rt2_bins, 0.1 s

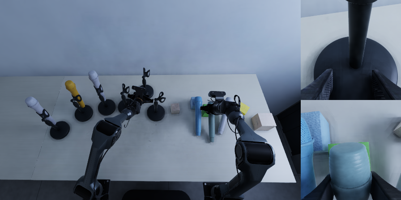R 428 -316 92, 39 2 -92, -5 -100 -5, 44. L 571 89 30, 81 -18 -55, -23 -97 -2, 47. Camera 4 1 967, 48 4 -87, 2 -100 -3

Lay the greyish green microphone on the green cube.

0 128 128 128 128 128 128 105 125 126 128 127 126 135 132
